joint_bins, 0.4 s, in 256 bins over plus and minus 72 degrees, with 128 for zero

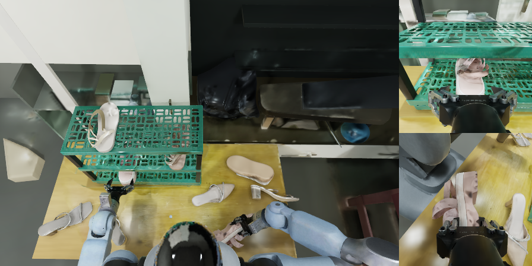R joints -122 -5 49 128 1 4 -38, 193 -189 117, -6 48 -88, 85 48 21, 43. L joints 93 -60 -48 -120 -36 31 -2, 431 380 155, 84 0 -54, 0 -100 0, 103. Camera 22 -17 1361, 49 0 -87, 1 -100 1

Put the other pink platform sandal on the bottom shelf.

114 104 138 124 167 114 145 0 151 131 133 126 158 88 134 255
